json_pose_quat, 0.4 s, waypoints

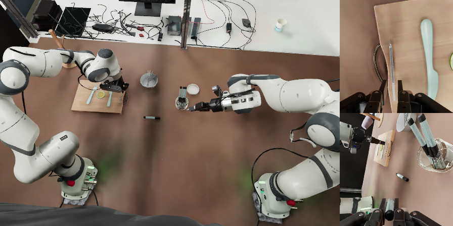R 363 -69 167, -1 89 -45, 23 -43 -87, 15. L 506 387 67, 0 0 -100, 12 99 0, 21. Camera -146 23 1168, 43 3 -90, 8 -100 1
{"right": {"position": [0.363, -0.069, 0.167], "rotation": [0.521, -0.845, -0.104, -0.056], "gripper": 0.015}, "left": {"position": [0.506, 0.387, 0.067], "rotation": [0.000, -0.060, -0.998, 0.000], "gripper": 0.021}}

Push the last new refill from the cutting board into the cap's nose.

{"right": {"position": [0.363, -0.068, 0.166], "rotation": [0.521, -0.846, -0.104, -0.055], "gripper": 0.000}, "left": {"position": [0.499, 0.389, 0.042], "rotation": [0.002, -0.037, -0.999, -0.001], "gripper": 0.012}}
